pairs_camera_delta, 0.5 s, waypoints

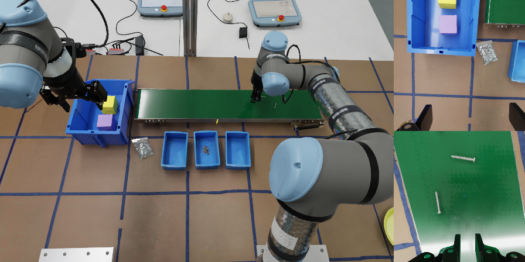R 240 -139 1071, -2 46 89, -19 87 -45, 20. L -312 -63 710, -1 45 90, 100 -6 4, 88. Camera 915, 2 -46 -89

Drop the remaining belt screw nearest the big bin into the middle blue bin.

R: position x=+51 y=-21 z=+23 rotation rx=-0.1 ry=-3.0 rz=-5.9 grip=+1
